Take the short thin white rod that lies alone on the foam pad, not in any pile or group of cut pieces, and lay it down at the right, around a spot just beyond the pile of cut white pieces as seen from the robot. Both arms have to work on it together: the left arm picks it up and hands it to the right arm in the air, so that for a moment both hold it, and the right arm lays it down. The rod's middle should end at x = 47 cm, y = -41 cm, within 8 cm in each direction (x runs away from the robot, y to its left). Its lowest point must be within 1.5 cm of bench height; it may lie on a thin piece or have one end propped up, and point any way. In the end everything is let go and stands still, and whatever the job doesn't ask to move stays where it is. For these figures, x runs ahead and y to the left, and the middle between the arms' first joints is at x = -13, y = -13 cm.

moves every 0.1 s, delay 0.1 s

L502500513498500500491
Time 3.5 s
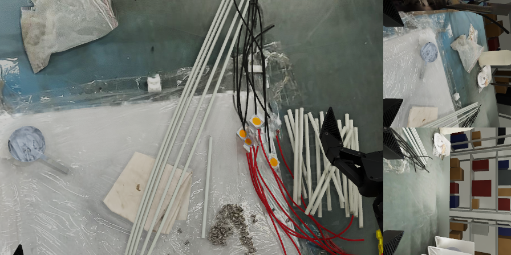C574 R562698319486528595599499515103e575689173 L422696263519557580597503475103e433661133

L504500526496499501491
L512494549495500502484
L518492563493500502488e445558616
L527486571493501503485e437534637
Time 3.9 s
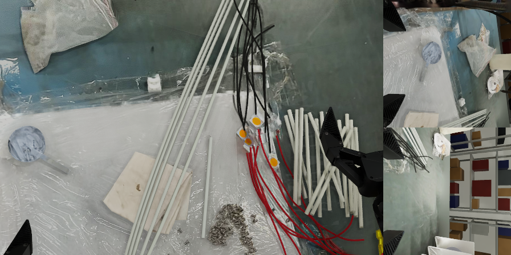C574 R562698319486528595599499515103e575689173 L424700273516566573598500479091e422672149

L531485571492500504489
L541494563486499505485e435471629
L554497562480499506489e434446637
L564502551474497508485e447437643
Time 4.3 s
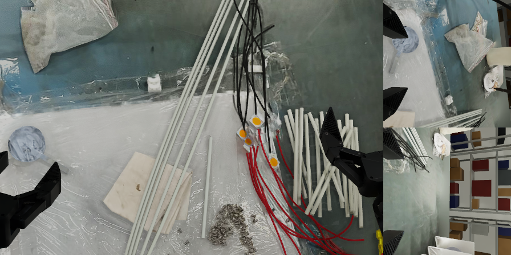C574 R562698319486528595599499515103e575689173 L440698295520570569597496476072e406677188

L564511538468493511490e473439643
L559521519465491515485e500449630
L556526506465490517489e511443617
L560525494468492517485e519438604
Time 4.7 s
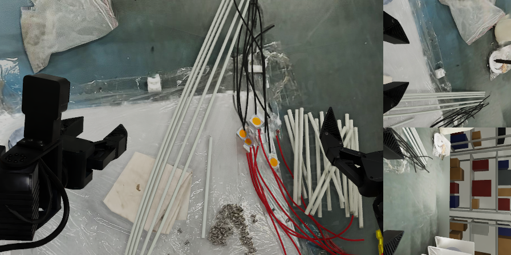C574 R562698319486528595599499515103e575689173 L463699304520583552597490479059e400668217

L561523487472494516490e528437593
L561522482475495515485e539443581
L563520480479496513489e550452570
L556514483484497509493e551467551
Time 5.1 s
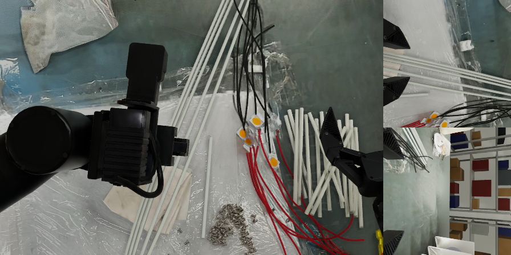C574 R562698319486528595599499515103e575689173 L487709297507598520599495489042e408653245

L546510486489499505500
L532508489491499503500
L525509488492500502500e526490514
L512504496497500501500e513490508
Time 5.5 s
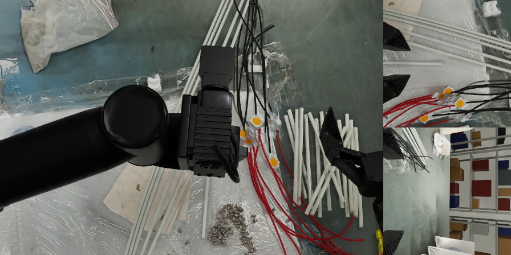C574 R562698319486528595599499515103e575689173 L504714291501600502600499492038e424646258

L503500501
hold
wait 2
L495511496500500500493
L490523492500500500493
